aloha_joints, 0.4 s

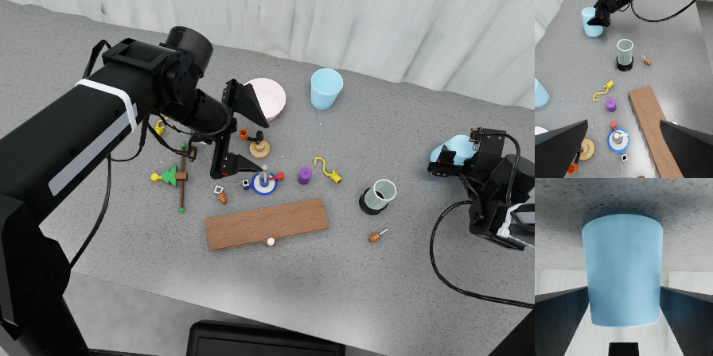R joints -20 131 59 42 -16 -9, 509 -386 62, 85 -1 -52, 2 100 1, 62. L joints -13 115 94 -55 43 -106, 392 44 222, -1 -70 -71, -100 1 0, 83. Camera 133 12 743, 36 2 -93, 11 -99 2
[-0.221, 2.000, 1.635, -0.959, 0.755, -1.858, 0.99, -0.345, 2.290, 1.034, 0.729, -0.283, -0.153, 0.74]

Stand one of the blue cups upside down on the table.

[-0.221, 2.000, 1.635, -0.959, 0.755, -1.858, 1.00, -0.344, 2.307, 1.042, 0.744, -0.286, -0.155, 0.53]
